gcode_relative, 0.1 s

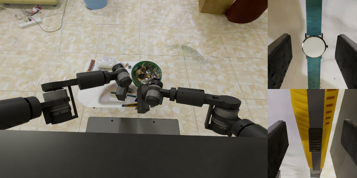R 387 -23 19, -1 27 -96, -100 -4 0, 49. L 462 58 18, -2 -6 -100, -98 18 0, 40. Base. Head 0 64. Camera 148 -5 779, 42 1 -91, 3 -100 0

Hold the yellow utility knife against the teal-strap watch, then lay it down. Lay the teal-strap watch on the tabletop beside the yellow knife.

T1 G91 G1 X-1.0 Y0.2 Z8.0 A0.0 B0.0 C0.0 S47.9
T2 G91 G1 X-1.0 Y0.2 Z8.8 A0.0 B0.2 C0.0 S39.6
